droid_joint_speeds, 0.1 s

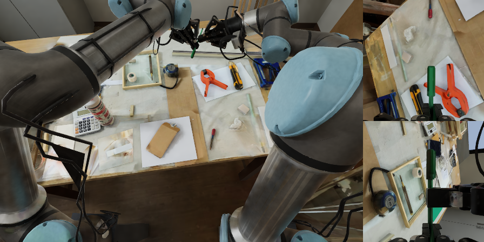R joints 80 -63 93 -128 -31 10, 703 -58 243, 22 84 -50, 13 49 86, 7. L joints 64 -56 69 -110 -125 -13, 665 -32 243, -15 -56 -82, 21 79 -58, 8. Camera 65 -13 766, 46 3 -89, 4 -100 -2

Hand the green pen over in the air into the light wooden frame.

[0.00, 0.00, 0.00, 0.00, 0.00, 0.00, 0.97, 0.00, 0.00, 0.00, 0.00, 0.00, 0.00, 0.99]
